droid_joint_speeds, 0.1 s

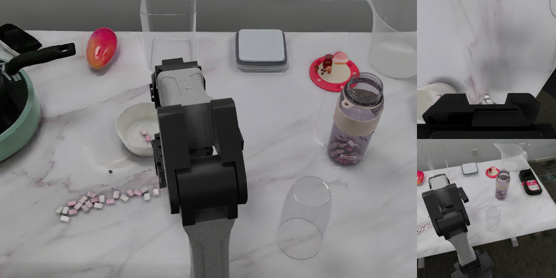R joints -8 103 72 -59 0 86, 319 -3 51, 0 0 -100, -100 7 0, 27. Camera -285 103 941, 59 -19 -79, -31 -95 0

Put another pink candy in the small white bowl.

[0.00, 0.01, 0.02, -0.02, 0.03, 0.00, 0.63]
